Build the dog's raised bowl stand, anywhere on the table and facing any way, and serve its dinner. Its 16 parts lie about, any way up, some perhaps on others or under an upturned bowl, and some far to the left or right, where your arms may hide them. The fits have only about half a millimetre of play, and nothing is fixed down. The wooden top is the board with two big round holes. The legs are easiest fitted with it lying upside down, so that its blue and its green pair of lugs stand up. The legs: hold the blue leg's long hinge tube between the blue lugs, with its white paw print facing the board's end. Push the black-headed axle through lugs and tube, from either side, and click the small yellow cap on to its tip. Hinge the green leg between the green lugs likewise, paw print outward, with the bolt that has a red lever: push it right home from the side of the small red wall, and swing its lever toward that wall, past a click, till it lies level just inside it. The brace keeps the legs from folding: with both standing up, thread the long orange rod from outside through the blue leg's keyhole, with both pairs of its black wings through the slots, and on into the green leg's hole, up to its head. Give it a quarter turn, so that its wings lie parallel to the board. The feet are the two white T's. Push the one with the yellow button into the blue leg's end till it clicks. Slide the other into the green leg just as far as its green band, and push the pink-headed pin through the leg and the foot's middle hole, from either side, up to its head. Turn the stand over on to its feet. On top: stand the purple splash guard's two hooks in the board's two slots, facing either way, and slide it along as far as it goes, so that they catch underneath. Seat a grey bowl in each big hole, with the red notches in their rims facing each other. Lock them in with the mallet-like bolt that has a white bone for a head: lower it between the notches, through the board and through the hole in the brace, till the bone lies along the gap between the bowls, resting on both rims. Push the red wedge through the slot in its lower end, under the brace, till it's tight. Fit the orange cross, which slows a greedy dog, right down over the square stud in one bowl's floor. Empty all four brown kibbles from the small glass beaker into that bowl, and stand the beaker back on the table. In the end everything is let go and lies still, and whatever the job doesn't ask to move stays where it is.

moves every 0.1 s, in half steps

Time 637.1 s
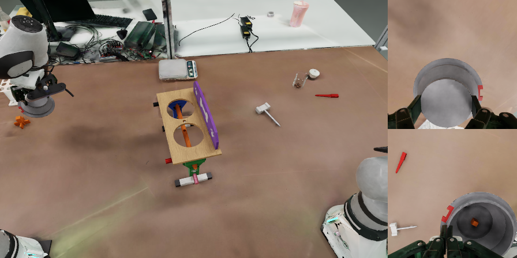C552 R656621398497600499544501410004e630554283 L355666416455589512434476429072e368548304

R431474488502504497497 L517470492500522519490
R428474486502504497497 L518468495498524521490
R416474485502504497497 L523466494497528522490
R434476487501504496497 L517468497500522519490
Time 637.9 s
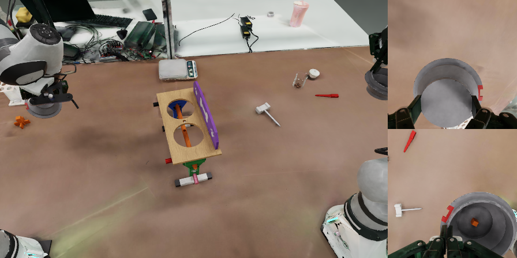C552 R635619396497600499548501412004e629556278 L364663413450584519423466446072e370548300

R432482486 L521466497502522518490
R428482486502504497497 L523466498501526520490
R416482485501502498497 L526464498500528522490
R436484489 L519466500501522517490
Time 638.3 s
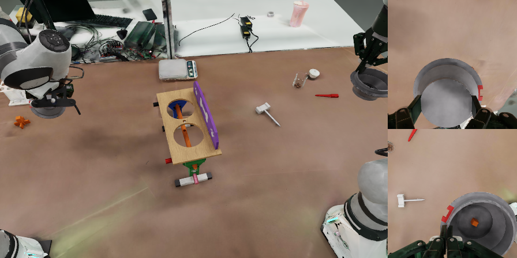C552 R621618395497600499551500414004e629557277 L369662411448581525418460458072e372547297

R434484487 L520464499502522518490
R428484489502504497497 L522462500501526520490
R417484488504504498497 L527462499500530522490
R435484490 L522464500502522518490
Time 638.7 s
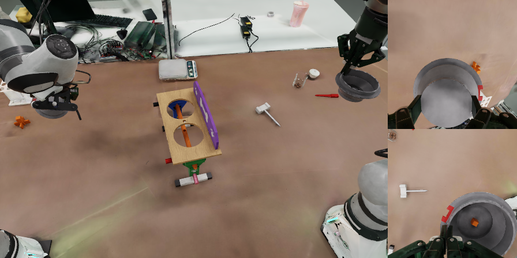C552 R610618393497600498553500415004e629557277 L374661410447579530416455469072e373547294

R433482492504504498497 L524462499502522518490
R430482494504502498497 L526460500504524519490
R417482495 L532460499503530521490
R433482499504504498497 L523462501503522517490
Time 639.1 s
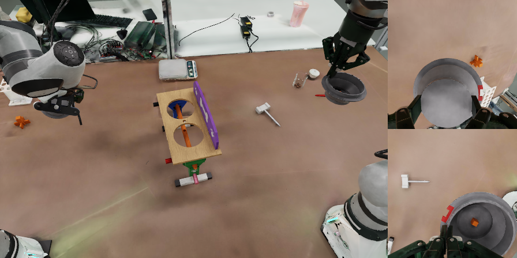C552 R599618391497600498555500416004e628557277 L379660409446577535416450480072e373547292

R428480503504504498497 L526462500503524517490
R422480509506502499497 L529460500504526519490
R410480510 L536458500504530519490
R426482514 L529462503503524517490
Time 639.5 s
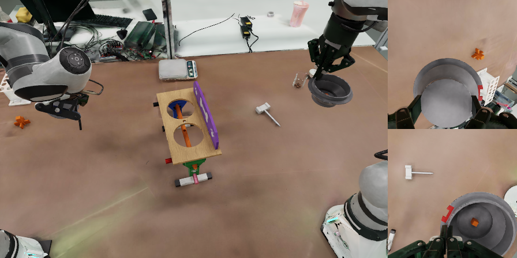C552 R588618388497600499556501417004e628557277 L385658407446574540417445491072e374547289

R421484515501504498497 L533460500503524517490
R414484518501502498497 L537458503505526518490
R401486519 L542456502504530519490
R419486521500502500497 L534458503506522516490
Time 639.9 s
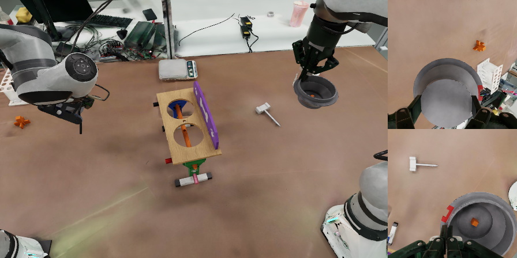C552 R577618387498600500558501419004e627556278 L391657406448572546420440503072e375547287

R415486520 L538456501506524516490
R410486520500502500497 L543454500505526518490
R398486516502500501497 L552452498504530519490
R417486517 L540456500504522515490
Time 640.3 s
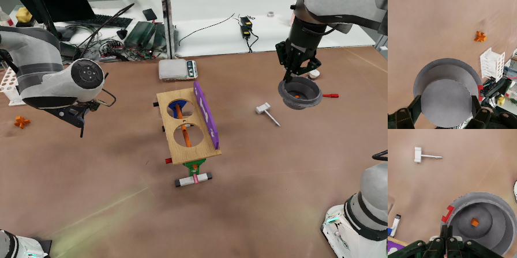C552 R566618386498600500560501420004e626554282 L398655404450570551424436514072e375547285

R412488516 L536456500506520513490
R408488516499502502497 L532458502506518513490
R395490514 L537458503506518513490
R412488516 L528460504507514512490
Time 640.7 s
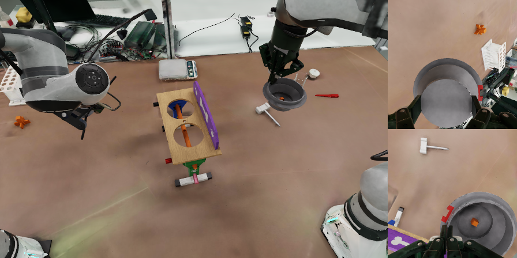C552 R555619385498600500562501421004e624553287 L404653403452569554428434521072e375547283

R408490516499502502497 L517462507508510510490
R404490515 L507462512509506508490
R392492515501500503497 L501464513510502507490
R411490515 L500466514508502506490
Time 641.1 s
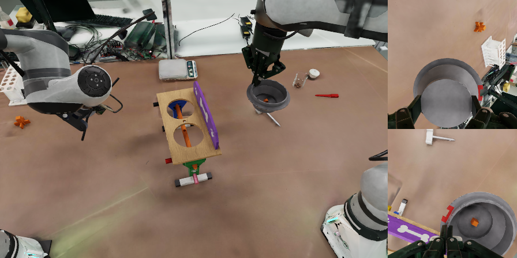C552 R544620384498600500564501423004e621551292 L405653402452568555430433523072e375547282

R407492513 L500466514508502506490
R406494515499502502497 L504470512508502503490
R395496517 L503476509506500502490
R414494518 L503486509
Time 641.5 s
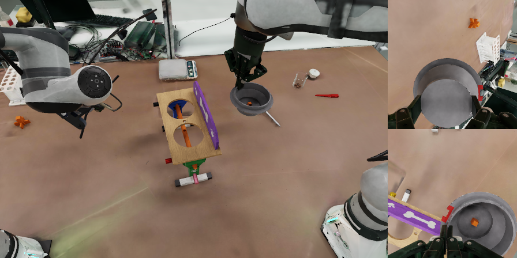C552 R534621383497600499565501424004e619550298 L405649403452565558432430522072e375548281

R412498521501502498497 L501496506
R410500524504500498497 L501504506
R400502525 L501508503
R417498524 L502508501
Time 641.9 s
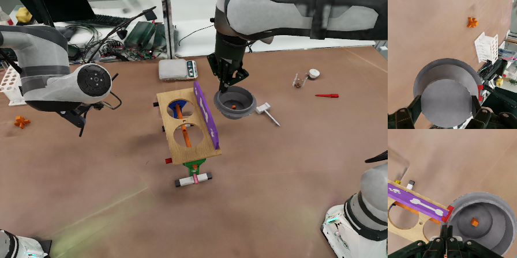C552 R521623381497600498566501425004e616550307 L405647404451565558432430521072e374548280

R414504525503502499497 L504508501
R413510526503500499497 L504508501
R403516527 L504508501
R419512525 L504508501
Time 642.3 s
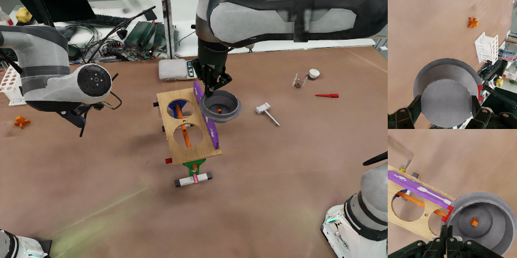C552 R510626380497600498568500426004e612550316 L405648404451565558431430520072e374547281

R417522524 L503508502
R417532527503502502497 L503506502
R411542525
R427530524
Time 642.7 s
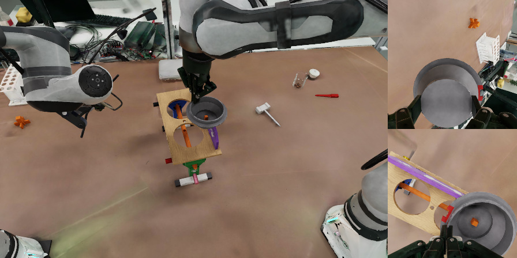C552 R501633380497600498569500427004e609551325 L405649404451565558431430521072e374547282

R430538523503502502497
R437540526
R441544528
R445540526504504501497
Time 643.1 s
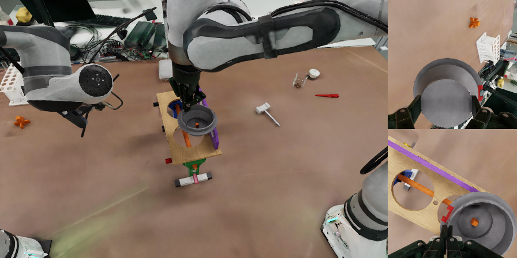C552 R495641379497600497570500428004e605554332 L405649404451565558431430521072e374547282

R454526527
R462520528503504502497
R470516531505504503497
R477516531505506503497
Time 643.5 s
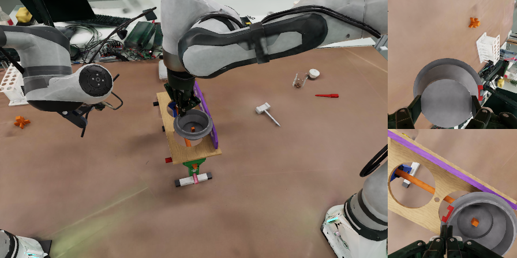C552 R492645379498600497570499429004e603556336 L405649404451565558431430521072e374547282

R480522530506506502497
R481528528506506502497
R481532526506506502497
R482536524503506502497
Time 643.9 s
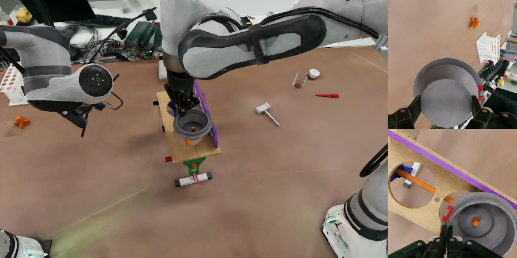C552 R492646380498600497570500429004e603556337 L405649404451565558431430521072e374547282

R482538524503506502496
R485534523503506502496
R485528523504504501496
R485524523506504502496
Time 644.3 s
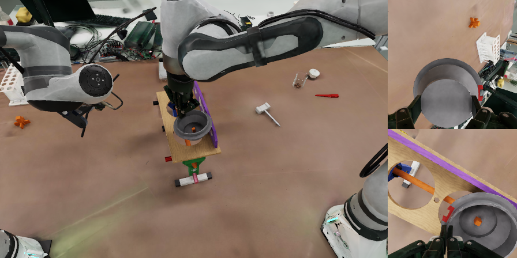C552 R491648380498600497570499429004e602556338 L405649404451565558431430521072e374547282

R485520523506504502496
R485518523506506502496
R486518524506506502496
R487516520
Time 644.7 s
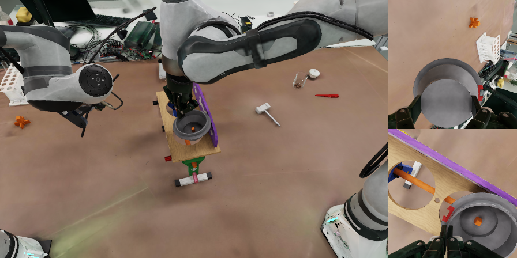C552 R491649381497600498570501428004e602557338 L405649404451565558431430521072e374547282

R489514517
R493502514
R496490509
R498482506
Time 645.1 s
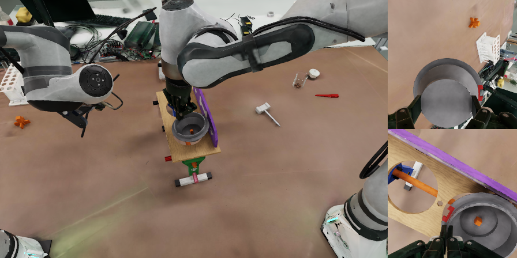C552 R490653382497600499569501427004e601558341 L405649404451565558431430521072e374547282

R498480503
R501484503
R506490499
R508494498
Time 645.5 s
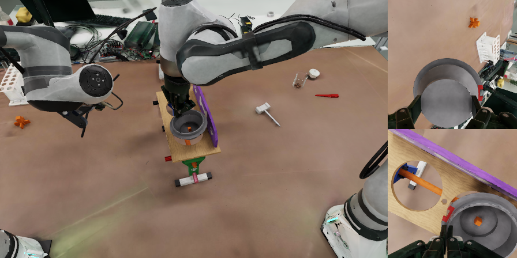C552 R488651383496600500568503427004e601558340 L405649404451565558431430521072e374547282

R509496497
R509496497
R507496497
R504498498
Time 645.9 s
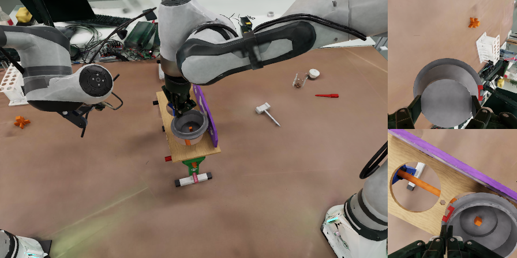C552 R489650383497600500569502427004e601558340 L405649404451565558431430521072e375547282

hold
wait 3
R499514502498500506496
R498526503498498511496
R497540505496498517496
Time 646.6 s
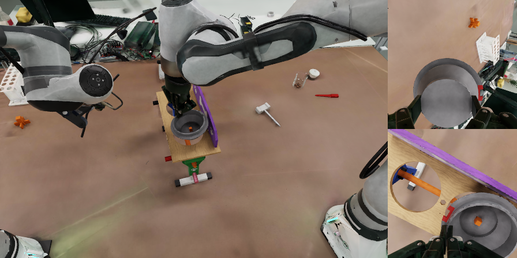C552 R489651383496600500568503427004e601558340 L405649404451565558431430521072e375547282

R496548507496498521496
R498548506495496523496
R501540503494496520496
R502530501495496518496
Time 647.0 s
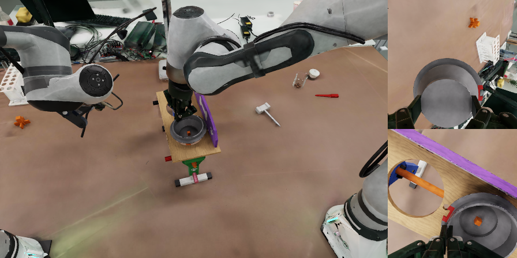C552 R488658385488599499568508427004e602558341 L405649404451565558431430521072e375547282

R501520496496496514496
R502516494497496512496
R500512493496496509496
R502510494497496508496
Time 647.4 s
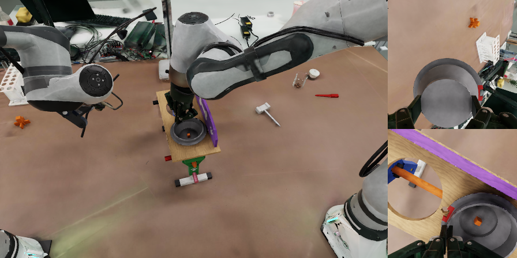C552 R488661385486599499568509428004e603557341 L405649404451565558431430521072e375547282

R501508496496498507496
R501510496496498507496
R501512496496498507496
R501514496496498507496
R501516496496498507496
R502516494496498507496
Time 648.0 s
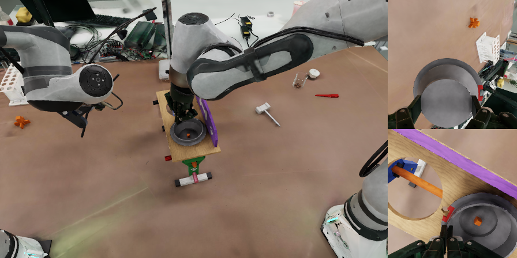C552 R488661385485599499568510428004e603557341 L405649404451565558431430521072e375547282

R502516494496498507496
R503516495496498507496
R503514495497498505496
R502512497497498505496
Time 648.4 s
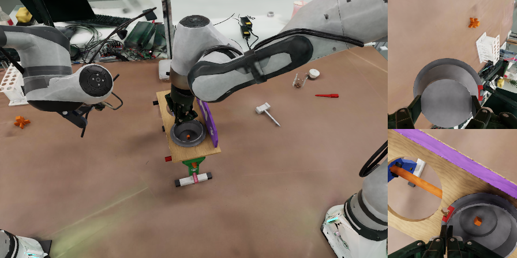C552 R488662384484599499568510428004e603557341 L405649404451565558431430521072e375547282

R503506499497496505496
R504506501
R506504499
R505506496
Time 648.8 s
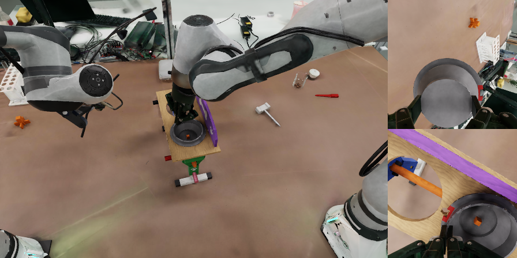C552 R488662385482598498569511428004e603557341 L405649404451565558431430521072e375547282

R504506493
R504506493
R503506495
R503506495
R503506495
R503506495
R501502498
R500500500500500500496
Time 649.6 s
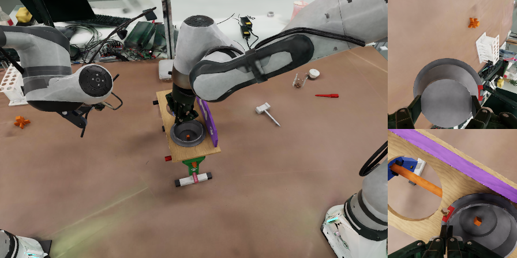C552 R488662385482598498569511428004e603557341 L405649404451565558431430521072e375547282

R500500500500500500518
R500500500500500500518
R500500500500500500518
R496494502500502500508
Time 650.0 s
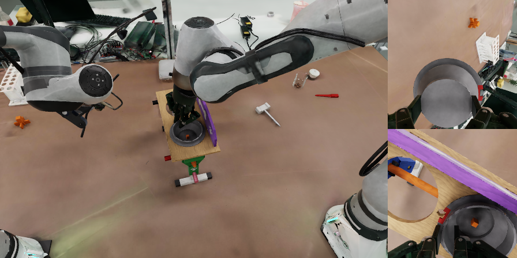C552 R488663384482598498569511429022e603557341 L405649404451565558431430521072e375547282

R495492504
R495492504
R495492504
R493492503
R493492503
R493492503
R493494503
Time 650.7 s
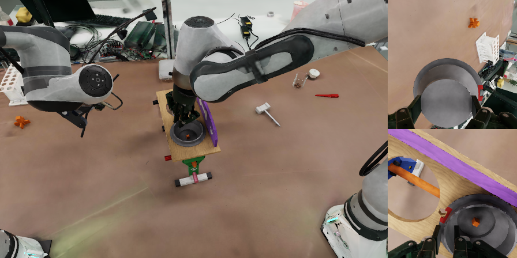C552 R488663385482598498569511429022e603557341 L405649404451565558431430521072e375547282

R494494501
hold
R503472499
R510446499
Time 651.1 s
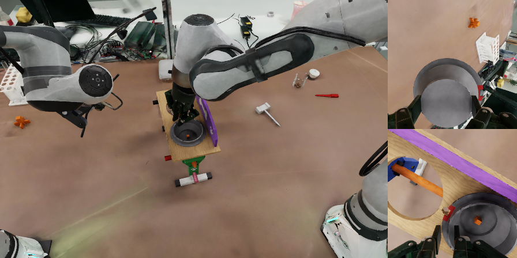C552 R488661385482598498568511428022e604557340 L405649404451565558431430521072e375547282

R516430498504490508500
R517424499509480518500
R522438500517470525500
R528456504521466530500
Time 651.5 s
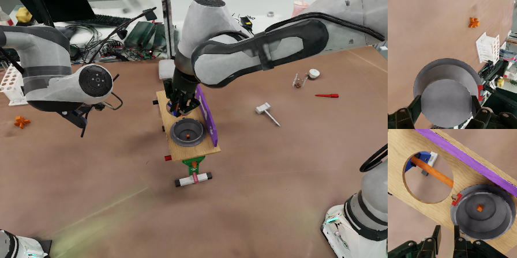C552 R486649385471596498572520434022e607554333 L405649404451565558431430521072e375547282

R531476508524464533500 L523490491504506501490
R533484512527464532500 L547482483507512500490
R531490515526468529500 L570470474512518501490
R528490516526472527500 L583462469516522501490
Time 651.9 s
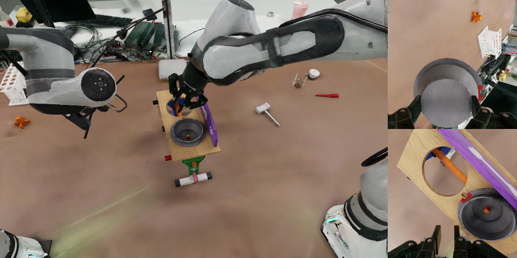C552 R488645386456590499577537448022e610551323 L410648403454565561432430523072e375548280

R525492517523474523500 L584458467519524500490
R524490518523476523500 L585458465522526500490
R523490520522474524500 L583460466524528499490
R519490518519476522500 L573464469522526500490
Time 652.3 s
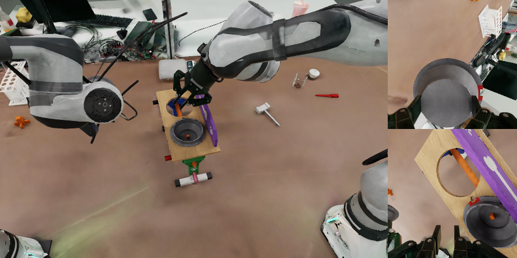C552 R489643388443582499576553463022e612550318 L425641398465557574437427527072e374548274

R521490516521476523500 L574464468523526498490
R517490514521474526500 L578464470523528498490
R517494511519478522500 L567468475521524497490
R518494512519476522500 L571466473521526497490
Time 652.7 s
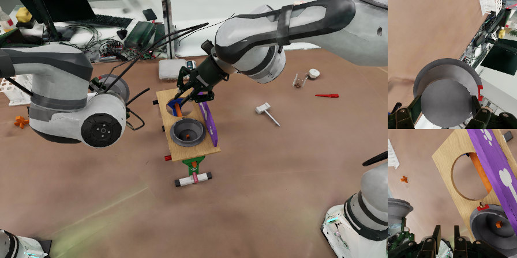C552 R490640390432574498572565476022e613550317 L436637394476549584442423528072e373549269

R518492509521474523500 L575464470522530495490
R516494505516476520500 L564468475519526496490
R518494505517474521500 L568464470521526497490
R518492505518472524500 L573462469522528495490
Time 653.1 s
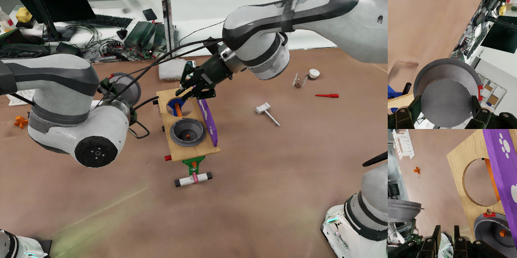C552 R490638392424565495565575489022e613550317 L446633390489541590447420530072e373550265

R515496503515476522500 L564466473519524496490
R516496505516476523500 L569464471521526494490
R514498507517474525500 L575460470521530494490
R513500506515476522500 L565464474519526493490
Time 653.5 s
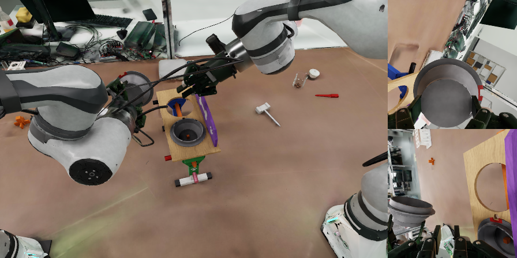C552 R491635393418556489556583503022e614550319 L457629387502532595452417530072e373551263

R513504509513476523500 L572462471519526493490
R511504512514474526500 L578456470521528494490
R508508513513476523500 L574458472519526493490
R508512520512476525500 L584454471517526492490
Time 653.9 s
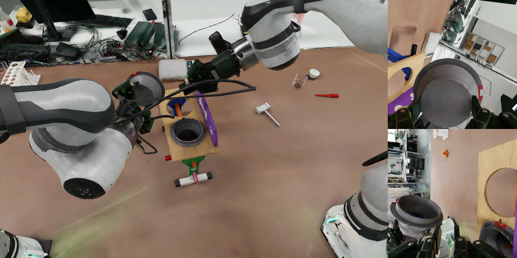C552 R493633393414547482545588515022e615550321 L465626383515524596458414528072e373551261

R506510521512476525500 L592448470518528491490
R500508522511478527500 L593448472518528491490e508500503
R498504525511478527500 L599448470517528489490e511498509
R497502527513476528500 L604450470515528491490
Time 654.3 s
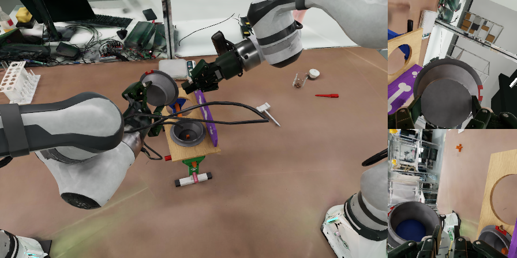C552 R494633394411539475533591524022e615550326 L476621378529515595462411525072e374552261

R497502527513476528500 L604448473513526492490
R497502529513472530500 L604450477511524491490
R499504531516468534500 L604452480509522489490
R500504533516464537500 L582466492504516491490
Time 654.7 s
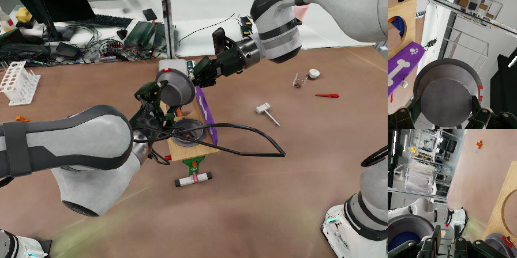C552 R494629396410527466514593534022e614552334 L487616372540507591466409522072e375552260

R503510535518462538500 L560476504499508490490
R506514535519460537500 L540484512498504489490
R506516535519460537500 L532486514498502489490
R507516533520460535500 L528486512498500489490
